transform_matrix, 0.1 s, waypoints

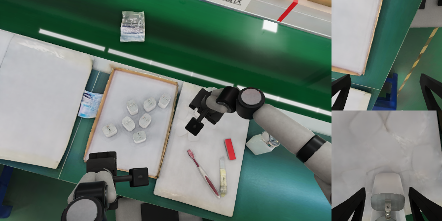R 491 -141 57, -1 0 -100, 67 74 -1, 56. L 302 179 148, 0 0 -100, -100 1 0, 89. Camera 304 88 796, 26 -13 -96, -10 -99 11
right matrix: -0.738 0.675 -0.011 0.491 0.675 0.738 -0.001 -0.141 0.008 -0.008 -1.000 0.057; gripper: 0.056
left matrix: -0.015 -1.000 -0.003 0.302 -1.000 0.015 0.000 0.179 0.000 0.003 -1.000 0.148; gripper: 0.089

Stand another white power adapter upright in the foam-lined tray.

right matrix: -0.746 0.666 0.000 0.493 0.666 0.746 -0.013 -0.143 -0.009 -0.010 -1.000 0.053; gripper: 0.000
